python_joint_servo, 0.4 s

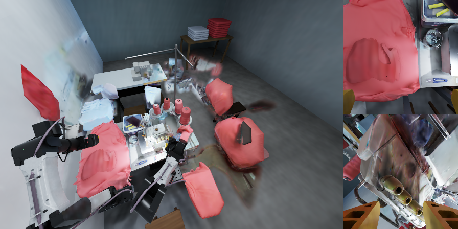R joints -49 53 13 -11 -45 86, 228 -249 200, 83 13 -54, -52 53 -67, 42. L joints 12 77 97 -84 7 11, 274 207 431, 45 -3 -89, -1 -100 3, 94. Camera -83 -173 976, 57 -20 -80, -32 -95 0
right.servo_j([-0.852, 0.926, 0.230, -0.190, -0.783, 1.508])
right.gripper.move(0.042)
left.servo_j([0.207, 1.350, 1.699, -1.472, 0.128, 0.186])
left.gripper.move(0.094)

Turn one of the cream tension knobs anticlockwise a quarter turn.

right.servo_j([-0.839, 0.941, 0.223, -0.166, -0.769, 1.581])
